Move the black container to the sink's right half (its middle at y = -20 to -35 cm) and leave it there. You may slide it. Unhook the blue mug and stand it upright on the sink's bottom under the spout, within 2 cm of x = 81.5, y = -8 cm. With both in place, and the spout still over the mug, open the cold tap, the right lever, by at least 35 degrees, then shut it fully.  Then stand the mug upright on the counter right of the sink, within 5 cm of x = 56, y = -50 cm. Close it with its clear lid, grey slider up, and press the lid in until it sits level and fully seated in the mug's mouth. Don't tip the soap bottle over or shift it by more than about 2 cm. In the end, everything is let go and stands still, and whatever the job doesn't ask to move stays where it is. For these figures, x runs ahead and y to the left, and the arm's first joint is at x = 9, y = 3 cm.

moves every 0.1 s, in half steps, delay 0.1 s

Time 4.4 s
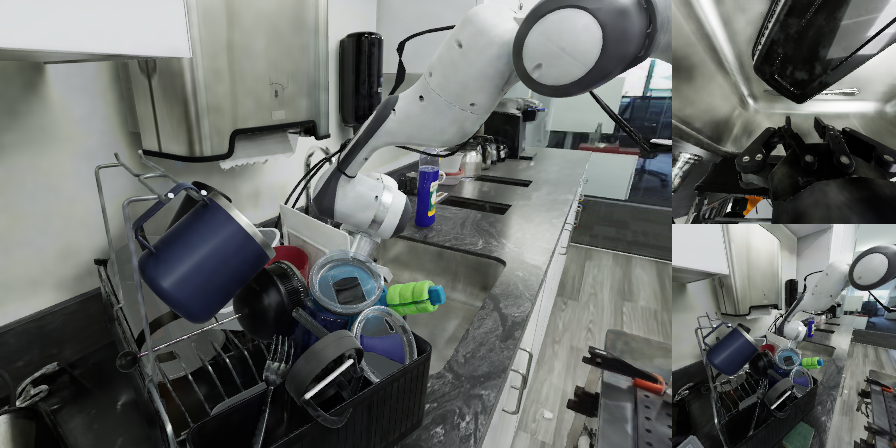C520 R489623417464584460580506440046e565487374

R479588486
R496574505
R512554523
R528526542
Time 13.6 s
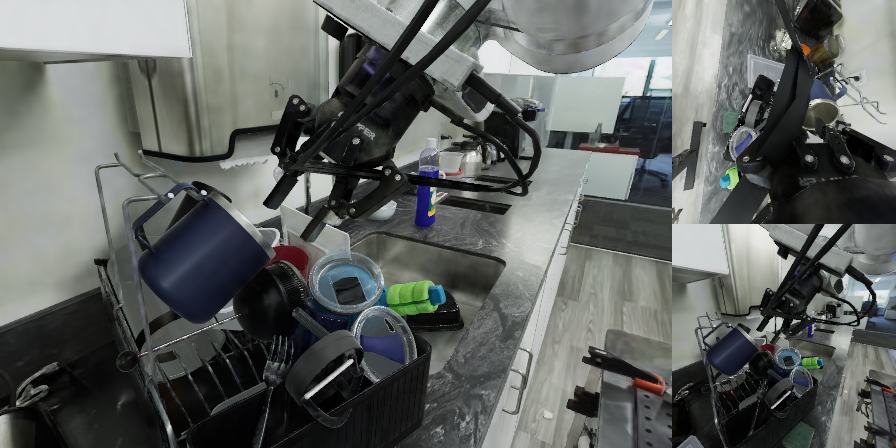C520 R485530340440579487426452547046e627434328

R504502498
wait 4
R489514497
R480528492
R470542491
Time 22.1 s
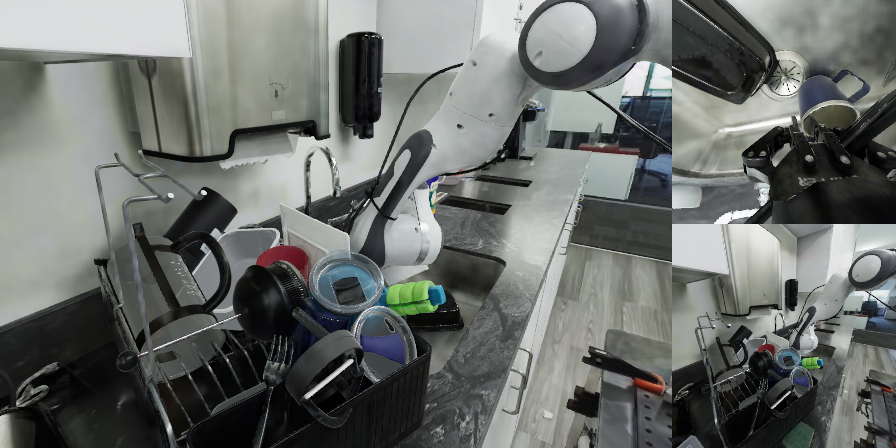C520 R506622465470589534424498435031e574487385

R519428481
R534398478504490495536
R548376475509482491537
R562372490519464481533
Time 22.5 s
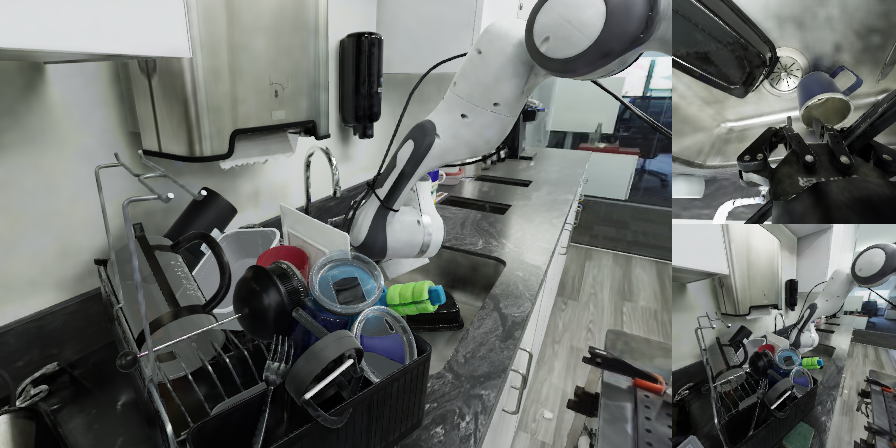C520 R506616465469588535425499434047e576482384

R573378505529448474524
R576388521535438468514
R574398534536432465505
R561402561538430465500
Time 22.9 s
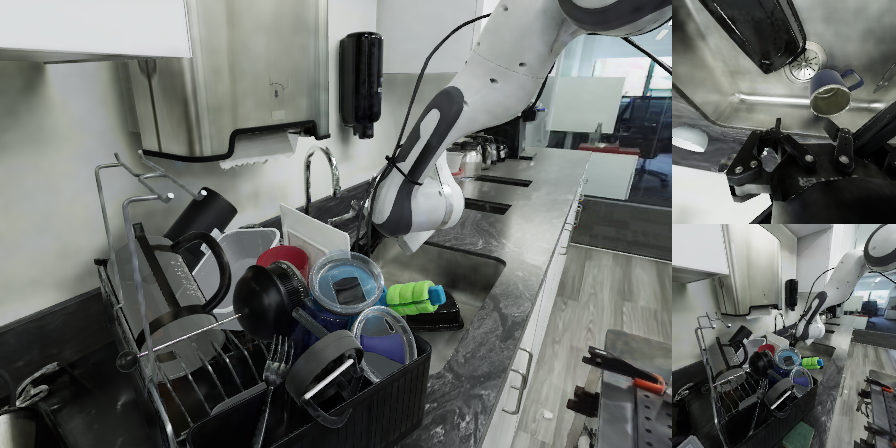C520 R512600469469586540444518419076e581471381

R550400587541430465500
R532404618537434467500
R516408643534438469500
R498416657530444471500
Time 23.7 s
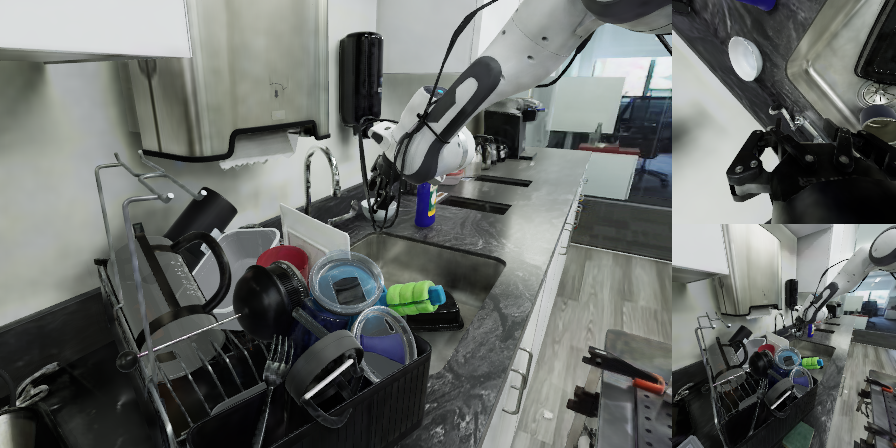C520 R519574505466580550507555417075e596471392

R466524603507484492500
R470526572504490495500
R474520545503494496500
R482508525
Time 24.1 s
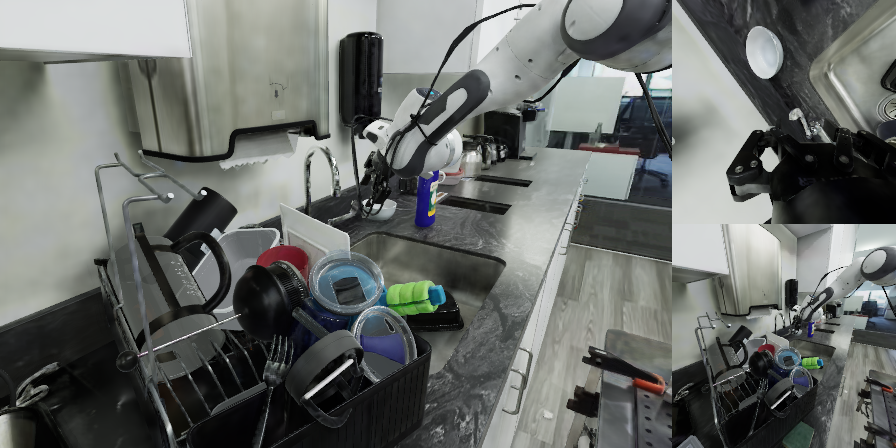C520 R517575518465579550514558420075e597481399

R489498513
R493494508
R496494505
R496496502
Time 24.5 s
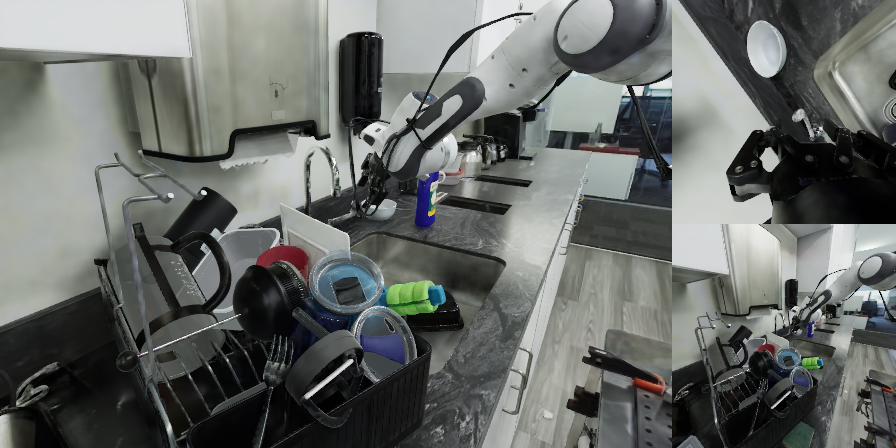C520 R515576521465579550515558420075e597485401

hold
hold
hold
hold
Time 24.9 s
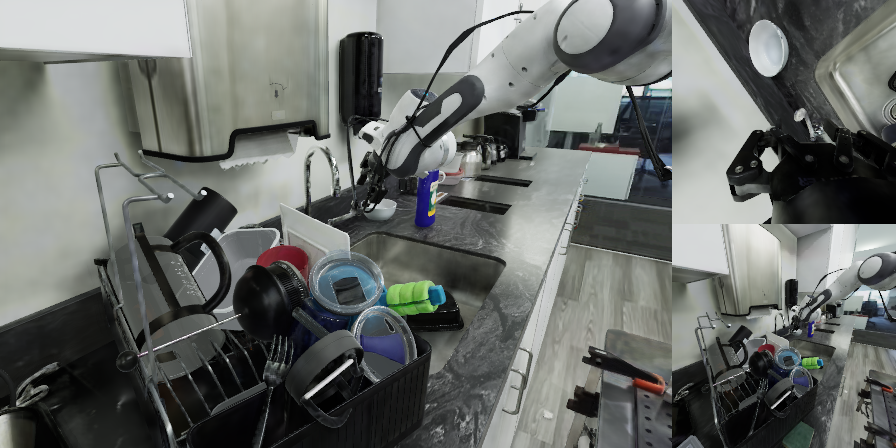C520 R515576521465579550517558420075e597485401

hold
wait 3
R496514509
R490530519
R485544528
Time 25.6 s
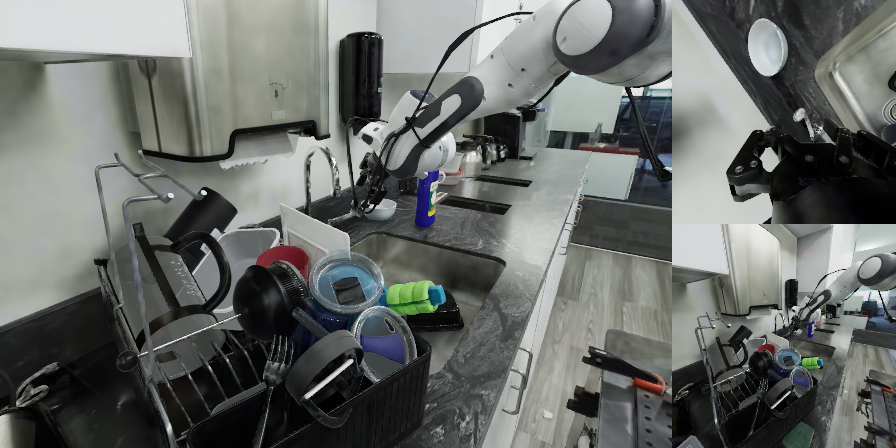C520 R514577521465579550517558420075e596486401

R482554534
R480550535
R479542533
R489528517503500501469
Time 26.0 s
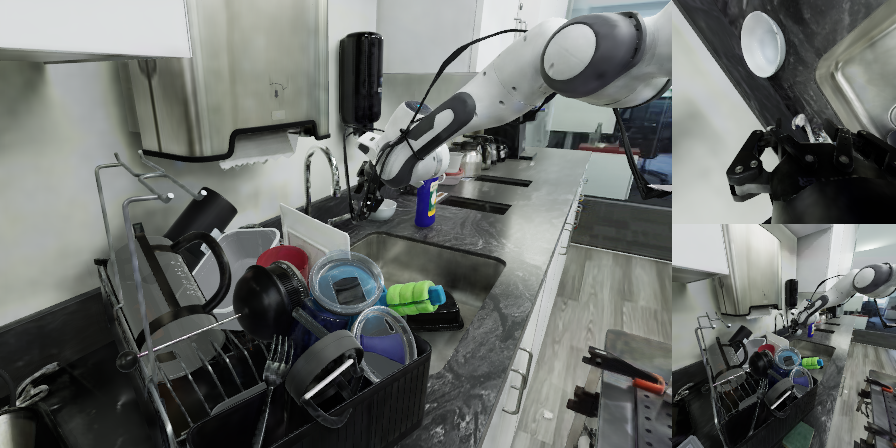C520 R513584524465580549517557420075e595493403

R497516504503500501469
R510504488503500501473
R516494478503500501483
R522492459503500501493
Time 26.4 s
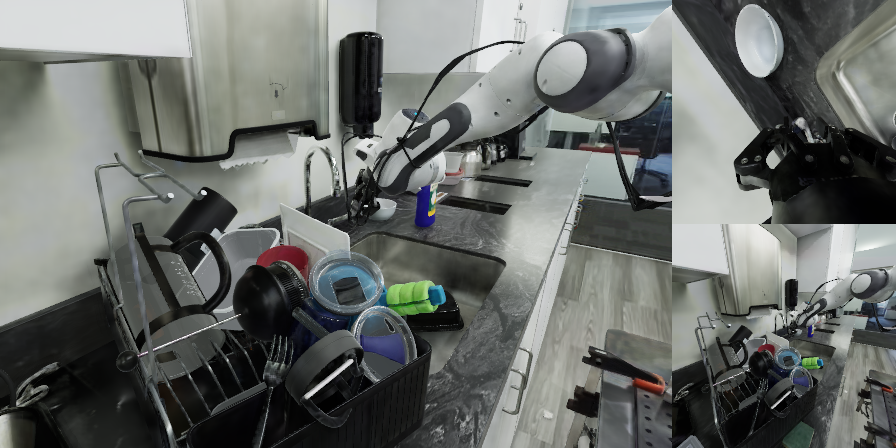C520 R512587525465580550517557420048e594497404

R529494440
R529494422
R526494407
R517494399
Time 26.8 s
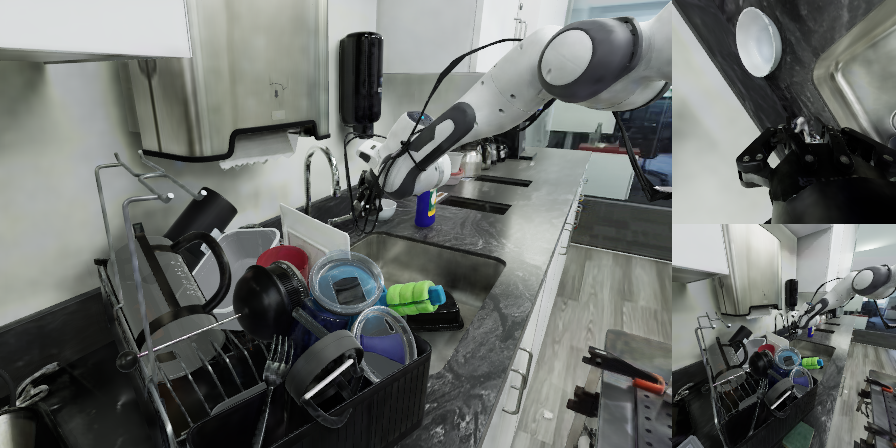C520 R513587522464578551518560422045e594493403

R513496394496504500500
R511496413496504500500
R516496435496504500500
R521496458
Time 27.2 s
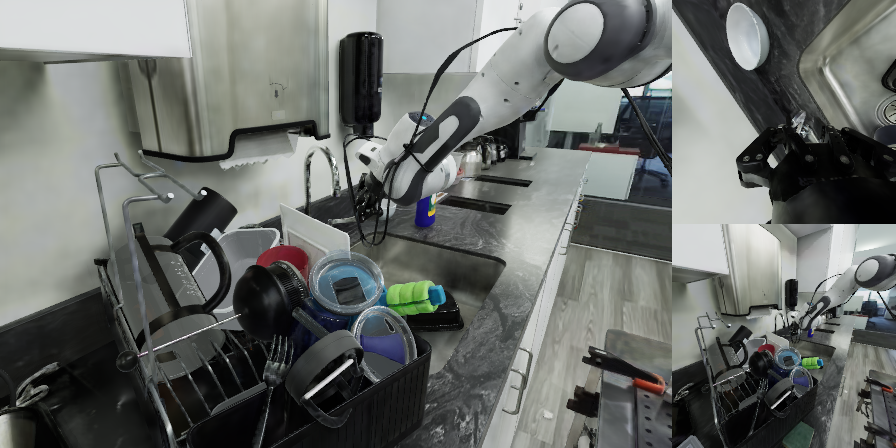C520 R512587512464578551518559422045e593486399

R523496470
R524496476
R523496479
R518498479
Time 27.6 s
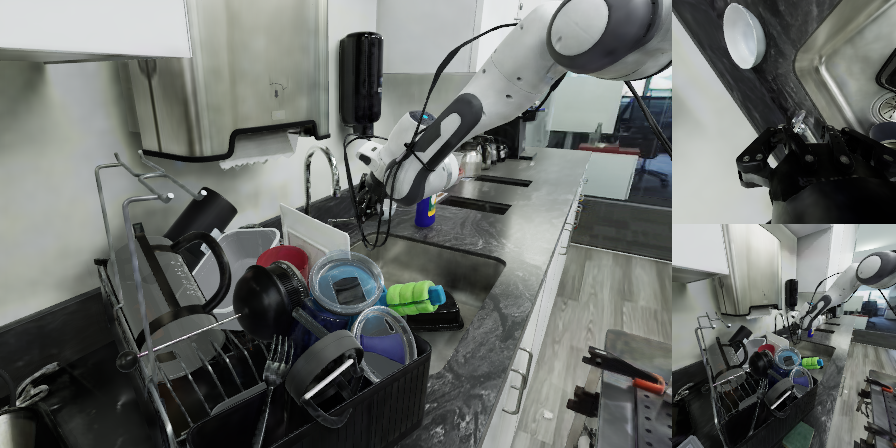C520 R513586510464578551518559421045e593483398

R515502481
R508508485
R503510489
R501512493
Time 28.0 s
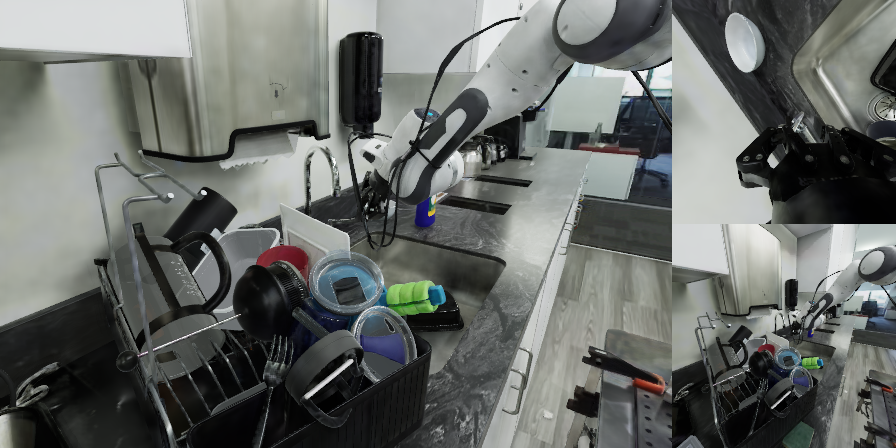C520 R515584508465578551516559421045e593480397

R501512497
R502512499
R502512499
R500514522
R498512544
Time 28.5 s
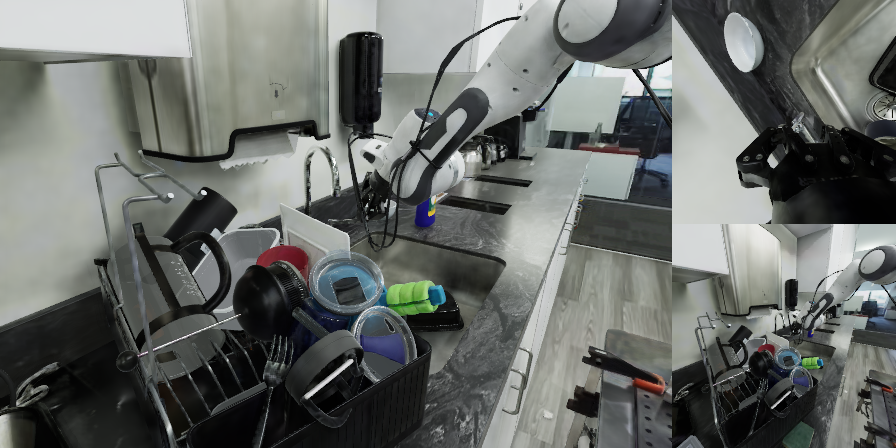C520 R515585507465579551516559421045e593480397

R495506568
R488498590
R474490601
R463486607
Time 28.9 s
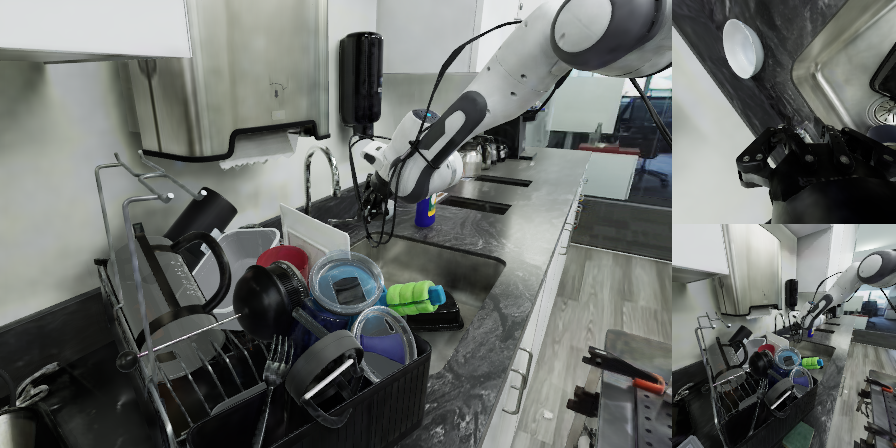C520 R516587512467580550516557419045e594484399

R458488594505496504500
R456486584505496506500
R455484573505496506500
R458482567505498506500
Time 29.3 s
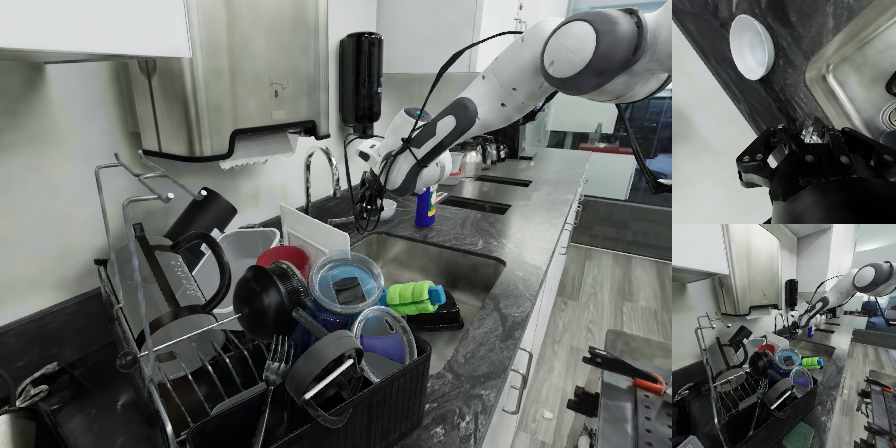C520 R514587521468581549517556419045e594492402

R459482564505498506500
R460482561505498506500
R466482552505498506500
R472482542505498506500
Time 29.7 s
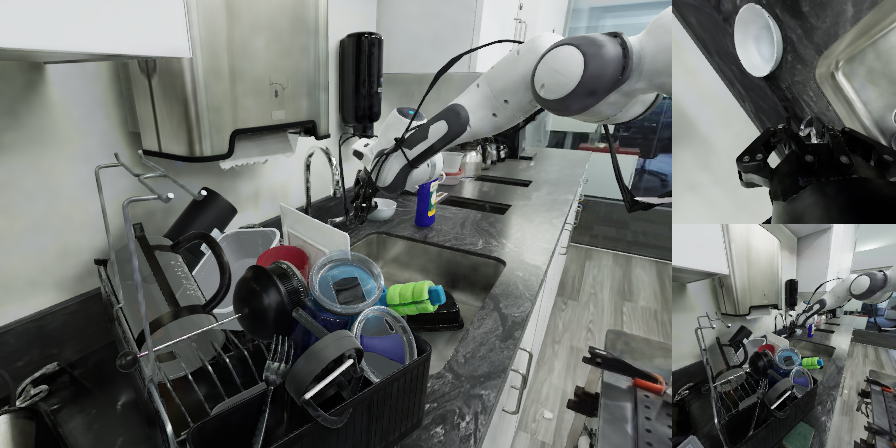C520 R510587525468581549517556419045e593499404

R479484533505498504500
R483484527503496505500
R485484523503496505500
R487484523503496505500
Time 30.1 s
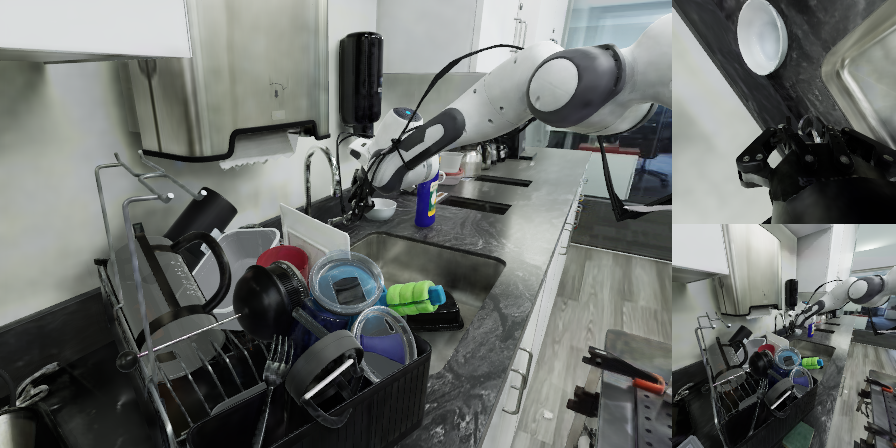C520 R509587527467580549517557419045e592503404

R489482522503498505500
R494476523505500504500
R497470524505502504500
R496468522505502506500
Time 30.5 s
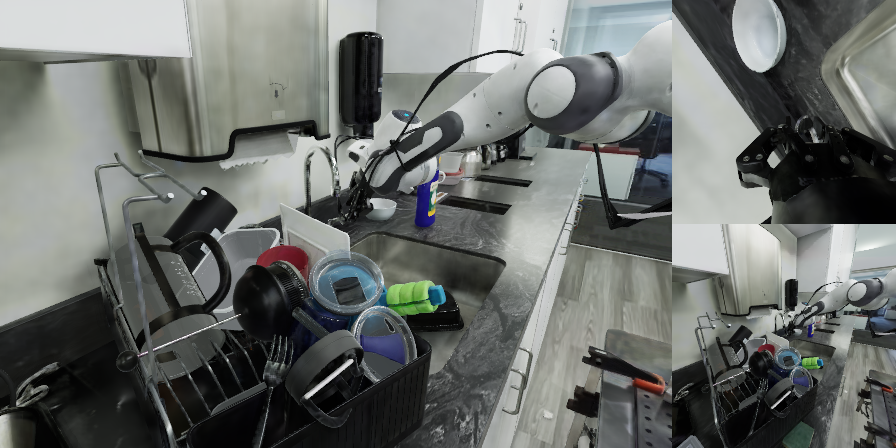C520 R508589527466581548519555419045e592506404

R496468522507502505500
R496468522507502505500
R496468522509502504500
R496468522509502504500
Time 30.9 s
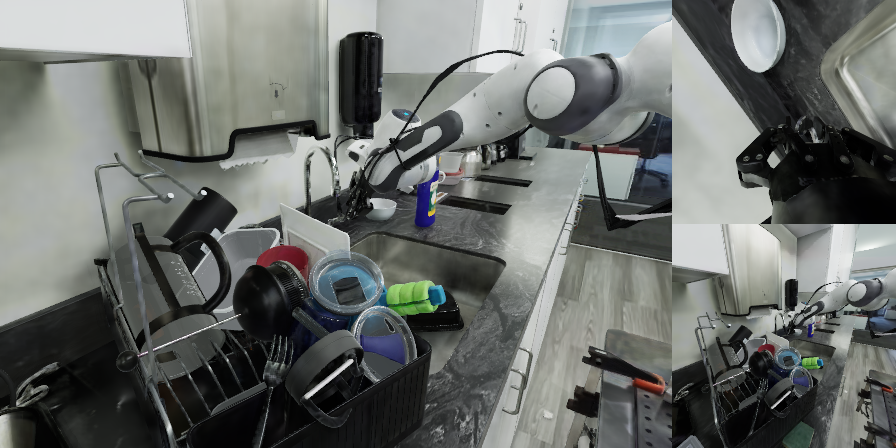C520 R508589527467582547519554418045e592506404

R506466512509502504529
R515464503509502504529
R522460491507502505526
R530462475504500503516
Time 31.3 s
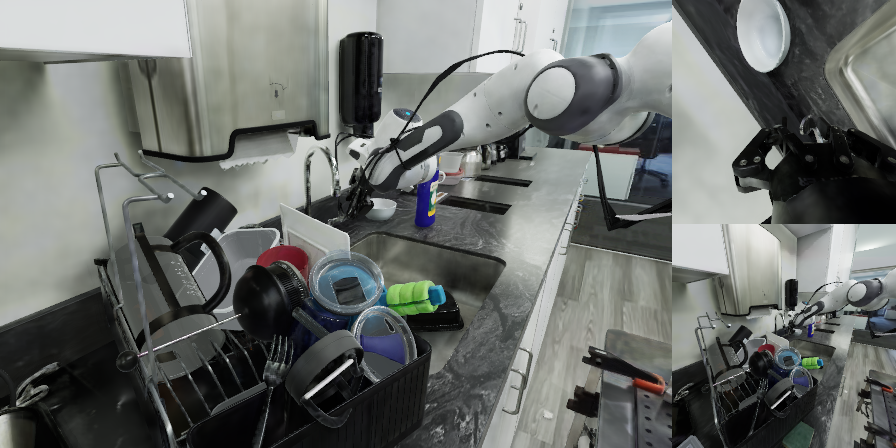C520 R508587529465580549517557420062e592506404

R540446452500502500507
R546426433
R550434397492510502468
R555452368487520505468
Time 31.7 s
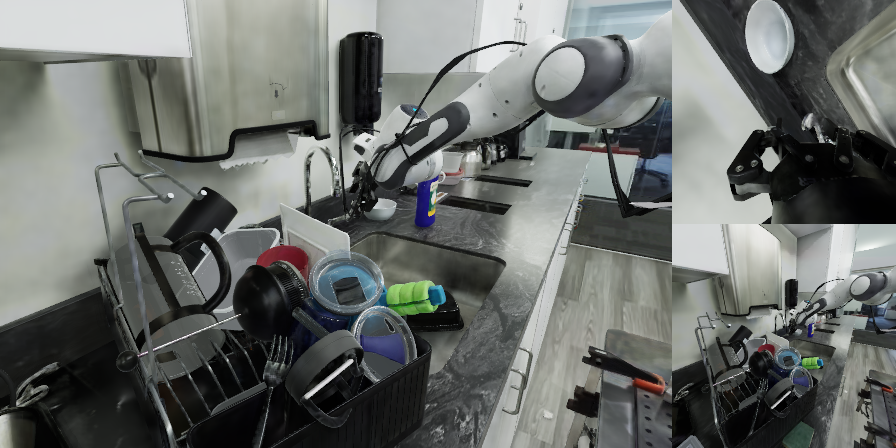C520 R509582527463578551516559421072e594498404

R558490330479534511471
R563520305472546515482
R567538290469554518491
R570540283468558521500
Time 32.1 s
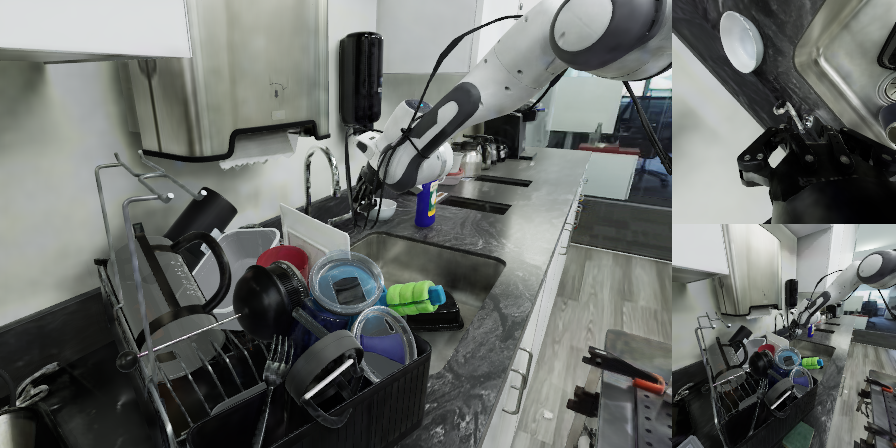C520 R510583509465580548501552414041e593482397

R565544295467562524500
R560546307464566526500
R544556337463572528500
R529564365461574529500
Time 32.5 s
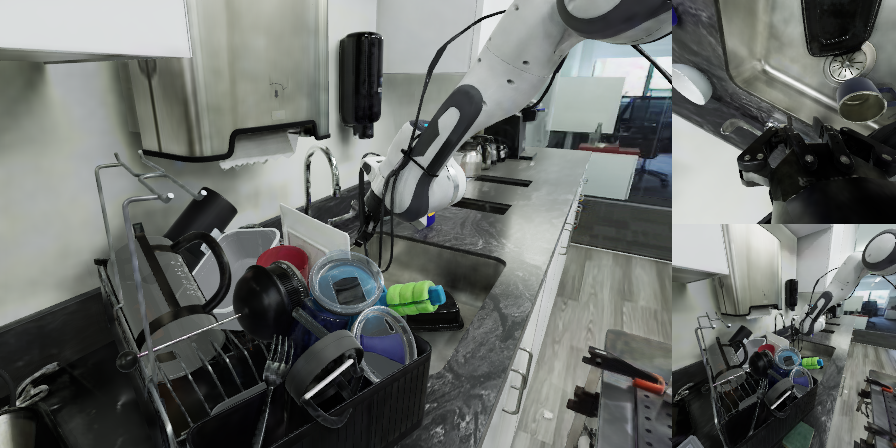C520 R512595481467585542471533410041e586473387

R515568398464574530500
R503572424466572529500
R500564448473562525500
R499554464478554523500
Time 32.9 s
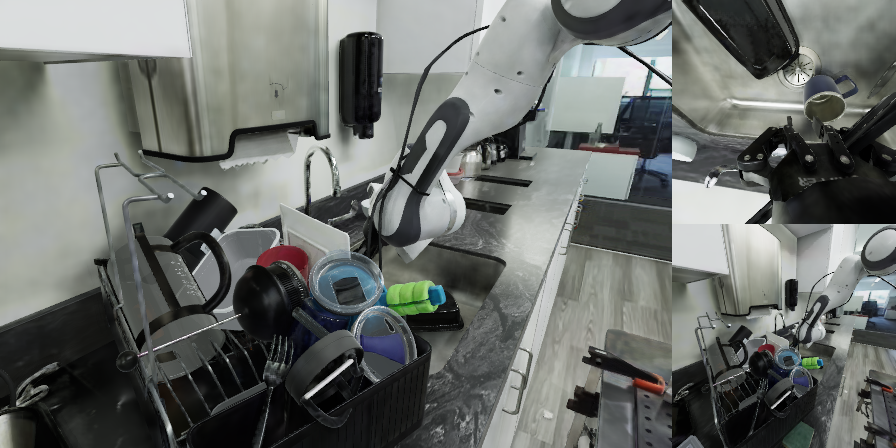C520 R510608464469588535439509421041e581474384

R504528487488538515500
R507506501496524509500
R512490510501514506500
R514482511502510504500
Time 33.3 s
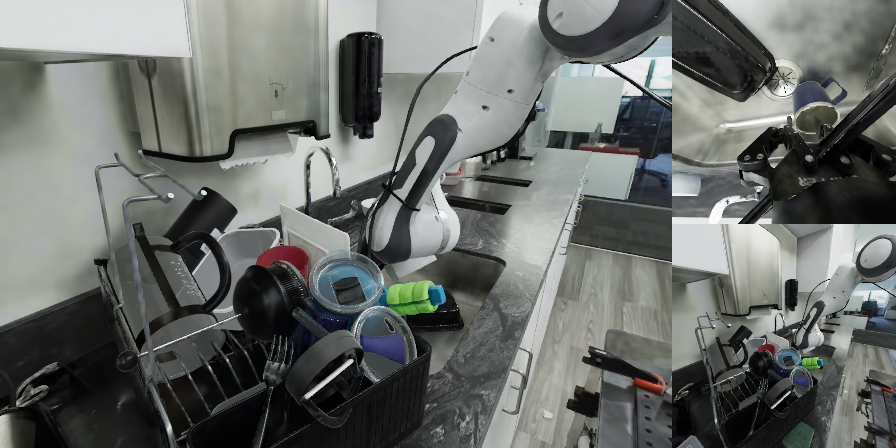C520 R508615460469589532427499431041e579479385

R517480507502510504500
R519482506502508504500
R520484503503506501500
R520488499
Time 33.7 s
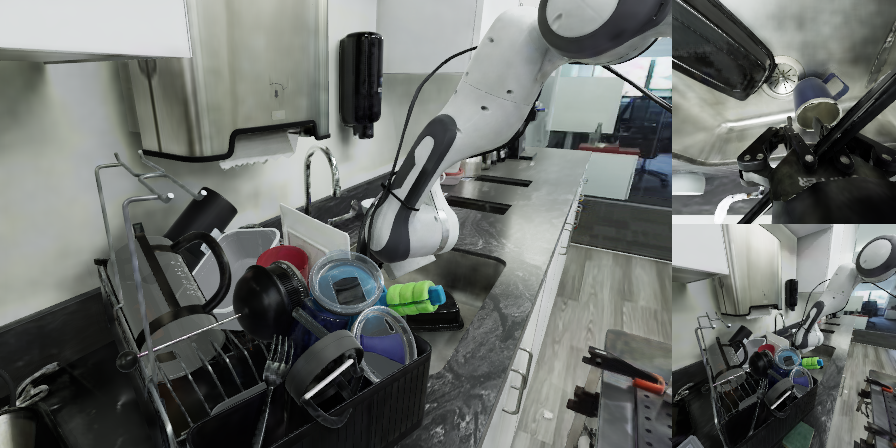C520 R508615461468589534425498434041e579479385

R517490493
R511490490
R506492490
R502494495
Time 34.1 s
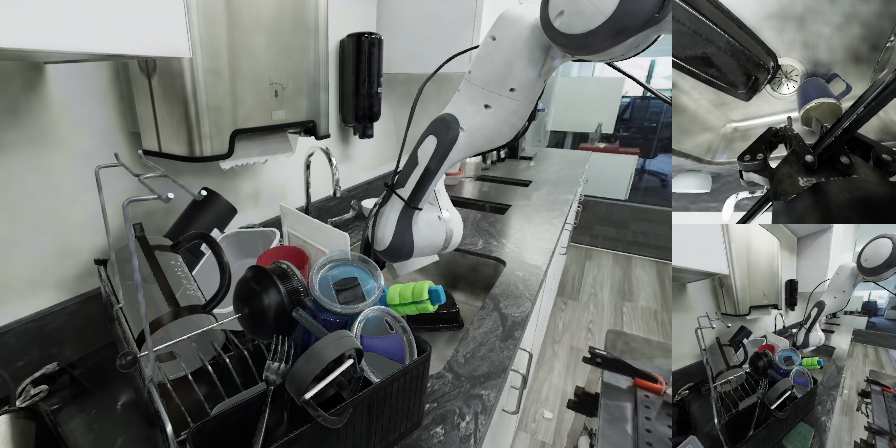C520 R510614461468588534424498435041e579478385

R501498497
hold
hold
R498504501
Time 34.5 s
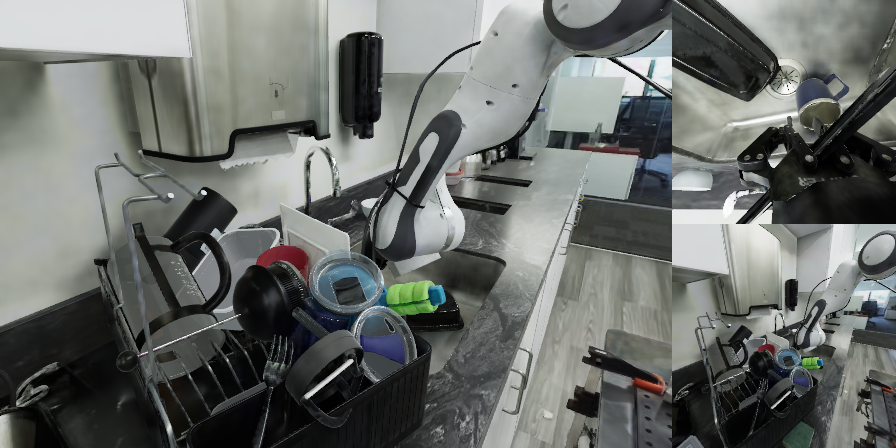C520 R510613461469588535424499435041e579477384

R496502502
R496502502
R496502502
R498502501
R499502503
R499502503
R499502503
R498502501
R498502501
R491520509
R483536515
R478552523
R473564530
R469568532501500502500
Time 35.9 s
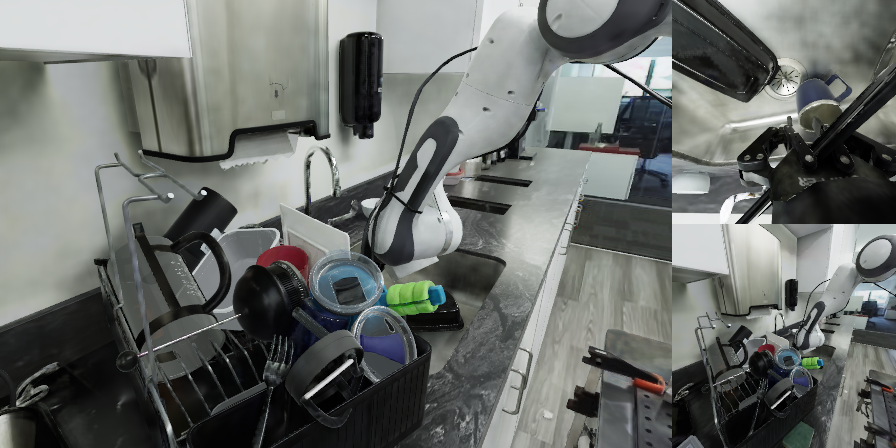C520 R509616462469589535424499434041e578480385

R467568533
R474548527
R481528519
R487514514501500502460
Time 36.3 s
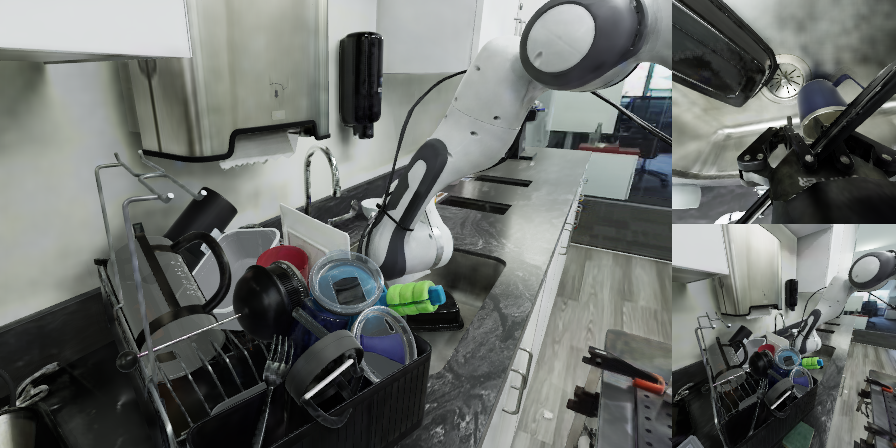C520 R506624464469588535425499434041e576488388

R491504509501500502460
R495504507500502500461
R497504506498502501472
R496506505498500501481
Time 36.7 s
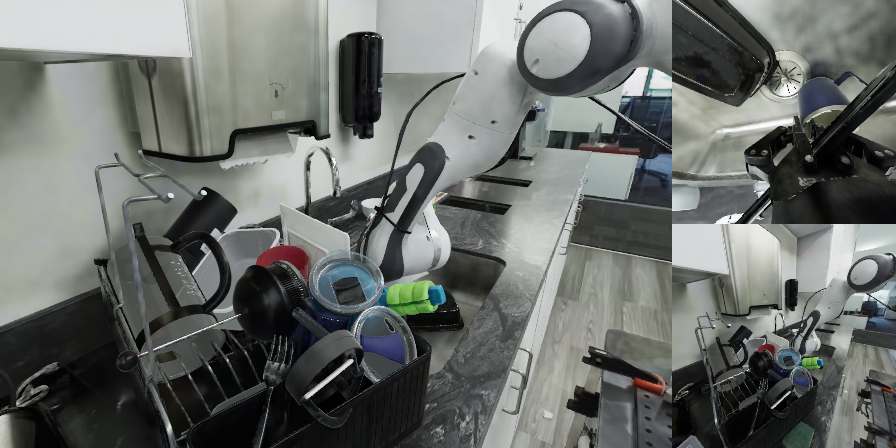C520 R506624465468588535424499435013e575489388

R496506505498500501491
R497506504500500500493
R496506502500500500493
R496506502500500500493
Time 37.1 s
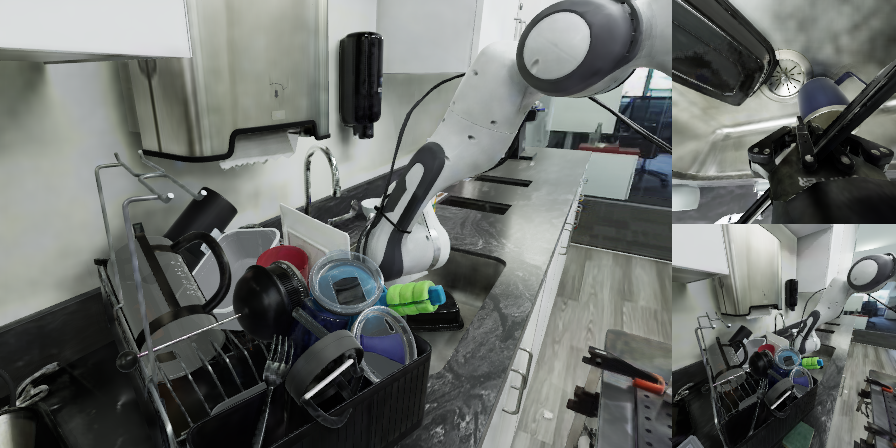C520 R505624466468588535424499435007e575489388

R498506501
R500506500
R500506500
R500506500
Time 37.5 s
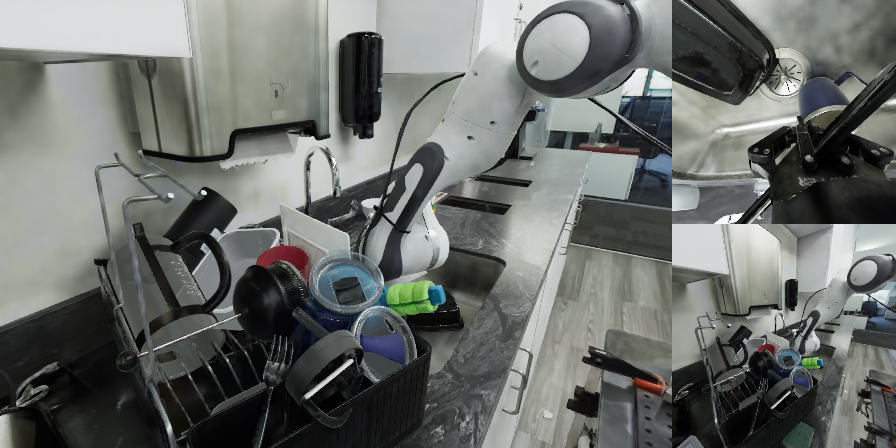C520 R505624466468588535424499435007e576489388

R502506499
R502506499
R502506499
R502506499
R502506499
R502506499
R502506499
R502506499
R502506499
R502506499
R510482493
R518456486
R533424481500502500493
R545394474497504499493
R562352472497510499493
R577322467497514499493
R595302462496516497493
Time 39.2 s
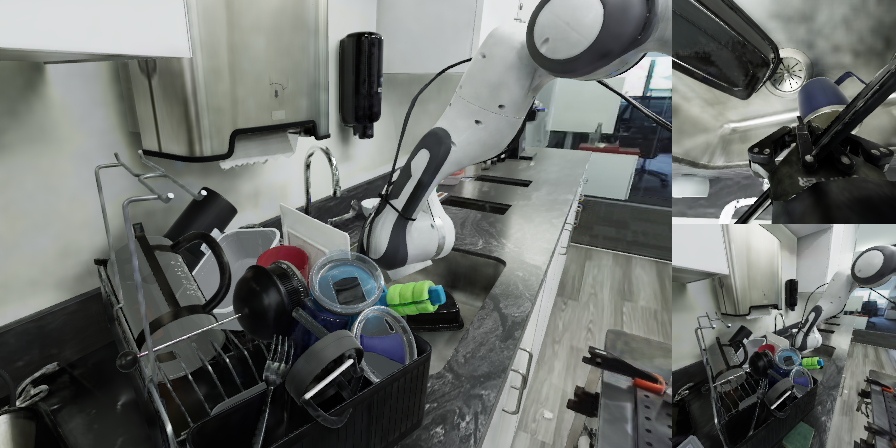C520 R508616466469588536423499436007e578482386

R609292454496520497493
R632304463495522498493
R651322474493524499493
R670360497493526499493
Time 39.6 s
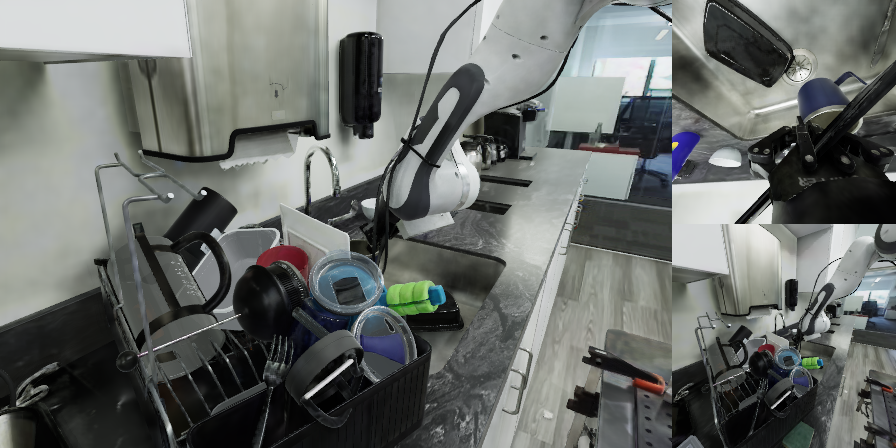C520 R521591468474588539418500443007e586462376

R681390519494526501493
R680426539496524500493
R676448553496522502493
R672460562498518501493
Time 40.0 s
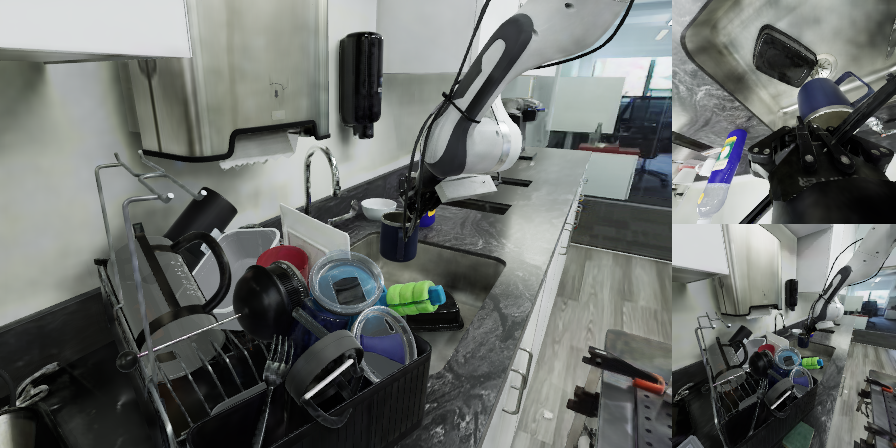C520 R547578475481590539410500456007e598451372

R664464568498516501493
R656464570499516503493
R648460576499514503493
R642458582500514504493
